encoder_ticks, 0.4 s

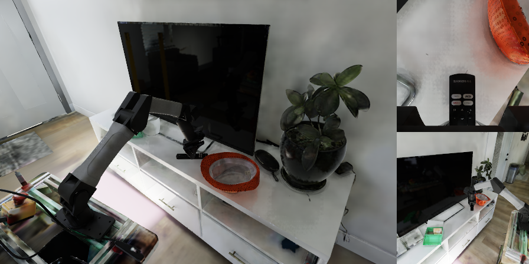R joints -14 154 123 -50 20 55, 489 -152 67, 5 -38 -93, -95 -31 8, 34. Camera -215 -507 711, 77 34 -55, 36 -93 -7
1885,3798,3449,1474,2281,2674,34

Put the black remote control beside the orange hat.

1874,3849,3460,1549,2265,2666,0
